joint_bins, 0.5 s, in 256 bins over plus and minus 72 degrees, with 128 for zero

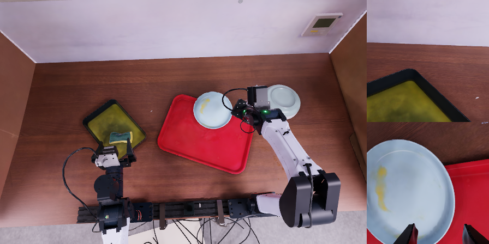R joints 3 86 59 -32 -3 35, 375 -214 147, 51 8 -85, -41 -85 -33, 29. L joints 5 1 0 -5 0 0, 245 272 183, 99 10 -10, 10 -100 -1, 96. Camera 29 26 908, 37 -1 -93, -4 -100 0

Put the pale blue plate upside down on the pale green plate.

136 135 111 150 127 162 82 128 128 128 128 128 128 255
